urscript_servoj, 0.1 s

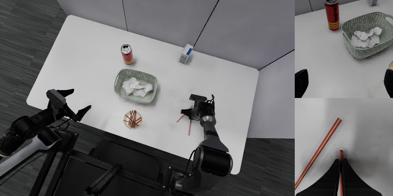R joints 3 111 -60 -2 43 -4, 324 -288 14, -2 0 -100, 14 -99 0, 2. L joints -22 33 -26 -1 34 5, 198 222 227, 72 -31 -62, -39 -92 1, 99. Camera 147 -100 945, 20 7 -98, 32 -95 0
servoj([0.0557, 1.9345, -1.0391, -0.0327, 0.7581, -0.0660]) # right
rq_move(250) # right
servoj([-0.3828, 0.5751, -0.4548, -0.0246, 0.5984, 0.0868]) # left
rq_move(2) # left

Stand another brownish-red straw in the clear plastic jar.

servoj([0.1240, 1.8203, -1.0328, -0.0352, 0.8032, -0.0413]) # right
rq_move(255) # right
rq_move(1) # left
